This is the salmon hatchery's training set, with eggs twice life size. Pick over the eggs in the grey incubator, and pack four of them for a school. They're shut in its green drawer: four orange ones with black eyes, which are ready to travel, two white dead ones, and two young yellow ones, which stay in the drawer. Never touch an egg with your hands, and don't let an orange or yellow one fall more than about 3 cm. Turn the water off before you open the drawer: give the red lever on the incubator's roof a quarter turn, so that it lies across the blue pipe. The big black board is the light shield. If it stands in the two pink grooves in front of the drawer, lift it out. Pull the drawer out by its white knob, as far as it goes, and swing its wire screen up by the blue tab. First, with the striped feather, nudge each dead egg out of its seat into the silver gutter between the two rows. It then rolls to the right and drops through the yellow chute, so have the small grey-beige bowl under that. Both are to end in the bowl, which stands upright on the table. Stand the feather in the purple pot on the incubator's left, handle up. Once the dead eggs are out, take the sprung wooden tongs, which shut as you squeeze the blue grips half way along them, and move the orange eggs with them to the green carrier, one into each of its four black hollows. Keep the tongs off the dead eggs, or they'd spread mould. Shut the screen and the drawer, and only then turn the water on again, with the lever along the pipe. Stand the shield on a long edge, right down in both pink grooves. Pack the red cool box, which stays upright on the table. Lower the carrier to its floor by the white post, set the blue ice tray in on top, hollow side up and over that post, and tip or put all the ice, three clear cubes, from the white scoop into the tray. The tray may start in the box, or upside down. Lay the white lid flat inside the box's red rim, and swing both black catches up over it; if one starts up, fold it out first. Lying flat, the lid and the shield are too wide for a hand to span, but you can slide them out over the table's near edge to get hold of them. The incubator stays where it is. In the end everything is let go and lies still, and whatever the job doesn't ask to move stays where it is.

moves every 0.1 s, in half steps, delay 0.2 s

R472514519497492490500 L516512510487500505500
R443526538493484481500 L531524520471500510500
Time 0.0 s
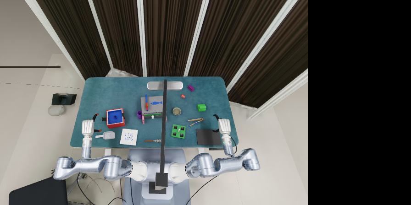C561 R614791363443570543503449586105e628726284 L401781361544570557486443581104e386720280

R420534550491478478500 L541528524467502510500
R416536552490478476500 L539530523467502510500
R415538553490478476500 L539530523465502511500
R415538553490476476500 L540528525465500511500
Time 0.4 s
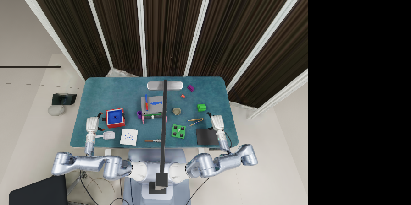C561 R602797372452581533484455588105e626727292 L408787365537584541490460591104e387713286

R415536553490476476500 L541526524467500510500
R415536554489478474500 L543528523467500510500
R415536554490478476500 L541526524468500512500
R413536554490476476500 L546526524468500512500
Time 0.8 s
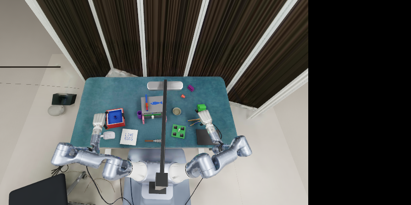C561 R586805383465591520463467587105e621728304 L415793369528594519493483598104e391705297

R417538553491478473500 L547524521469498514500
R415536554491478473500 L548524520469496514500
R415536553490478476500 L548524518469494514500
R415536554491476473500 L548524516470492515500
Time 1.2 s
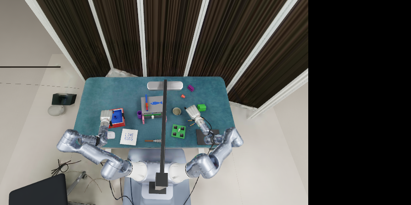C561 R570813394480598509445481581105e612728317 L423798373517599497492504600104e401699312

R419536553491478473500 L548524516471490517500
R421536552491478473500 L548524516471490517500
R454522528495486485500 L531514509482494509500
R484508508499496494500 L516504501
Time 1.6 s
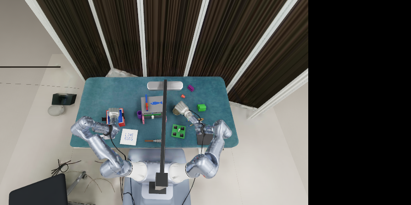C561 R554820404498600501431498572105e601729328 L431803377504597477485524596104e414697326

R503504501
hold
hold
hold
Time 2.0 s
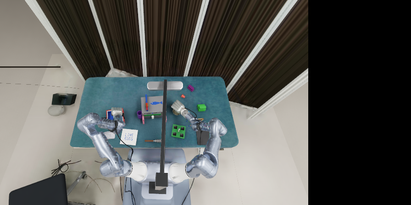C561 R552821406500600500430500571105e596730330 L433804377504597474484526595104e420696329

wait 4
R500514500
R500526500
R501534497
R504536498
R504530498
